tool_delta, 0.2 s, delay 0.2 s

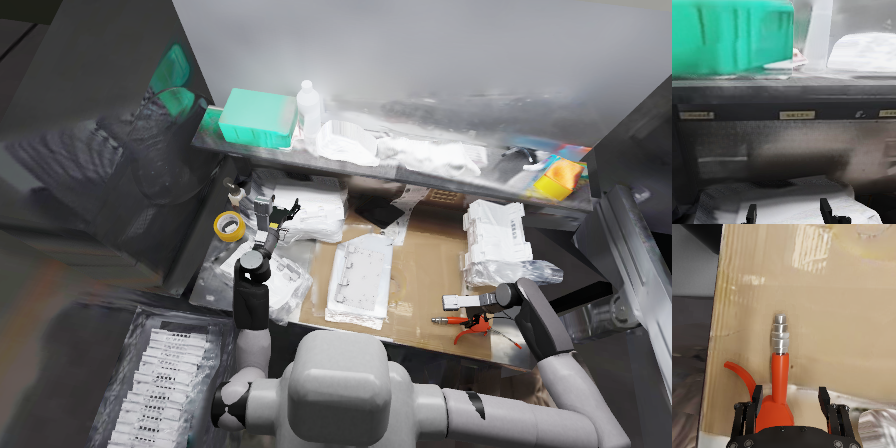R 420 1153 232, -19 98 1, 4 -1 100, 60. L -159 964 547, 21 27 94, 98 -2 -21, 70. Camera 1232, 0 90 43, 100 0 0

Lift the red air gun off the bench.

R509488535501500499490
